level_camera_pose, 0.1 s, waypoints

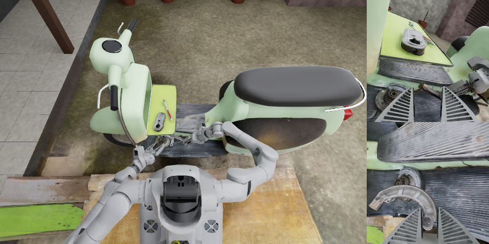R 28 1307 653, -55 82 15, 83 55 3, 28. L -150 1174 566, 49 38 79, 85 -41 -33, 51. Camera 1423, 0 84 54, 100 -1 0
R507827413445582515583555503028 L462794392549538579585459467051

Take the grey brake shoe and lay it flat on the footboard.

R503822411437578507574562476000 L465799394558534574577447464049
